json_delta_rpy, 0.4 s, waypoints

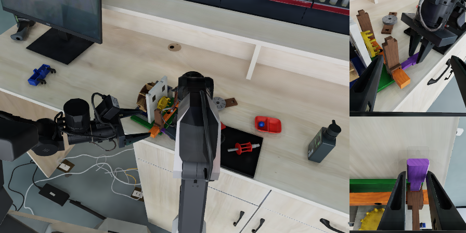R 327 -245 29, 11 29 -95, -93 36 0, 21. L 285 -161 117, 51 -85 -15, -86 -52 0, 80. Camera -140 -330 704, 62 11 -78, 20 -98 2

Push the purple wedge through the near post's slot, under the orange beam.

{"right": {"position": {"x": 2.2, "y": 6.1, "z": -0.4}, "rotation": {"roll": 0.2, "pitch": -0.4, "yaw": -0.1}, "grip": 0.10}, "left": {"position": {"x": 0.1, "y": -0.2, "z": 0.2}, "rotation": {"roll": 0.1, "pitch": 0.0, "yaw": 0.0}}}
